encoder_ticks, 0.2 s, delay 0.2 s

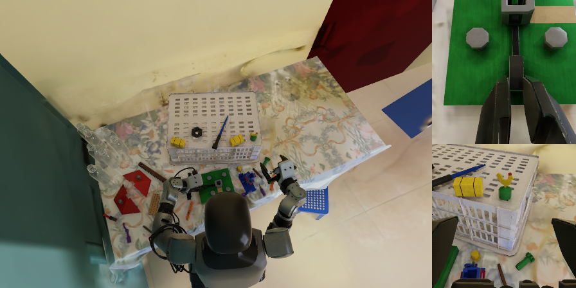R joints -26 -8 -31 -49 -23 72 69, 305 -196 250, 90 32 -29, 32 -95 -4, 82. L joints -32 34 -18 19 6 10 -68, 276 90 43, 11 -69 -72, -99 -16 0, 11. Camera -43 47 1163, 43 -3 -90, -6 -100 0
1749,1953,1698,1492,1787,2873,2828,82,1679,2439,1845,2261,2120,2159,1274,11

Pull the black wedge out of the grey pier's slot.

1749,1953,1698,1492,1787,2873,2828,82,1684,2444,1849,2266,2116,2149,1272,0
